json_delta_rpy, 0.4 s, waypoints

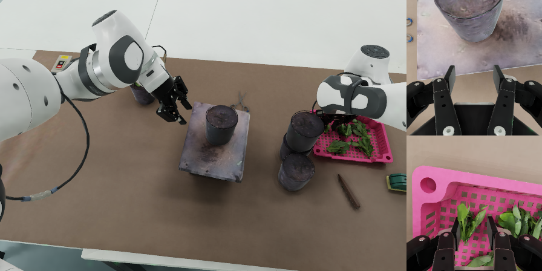R 614 -374 18, 1 0 -100, 13 -99 0, 36. L 513 113 170, -9 -49 -87, -98 19 0, 55. Camera -10 5 864, 54 6 -84, 9 -100 -1

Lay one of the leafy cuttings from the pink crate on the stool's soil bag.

{"right": {"position": {"x": 2.1, "y": -3.8, "z": -1.6}, "rotation": {"roll": -0.1, "pitch": 0.2, "yaw": 1.4}, "grip": 0.24}, "left": {"position": {"x": 0.3, "y": 0.1, "z": -0.1}, "grip": 0.64}}
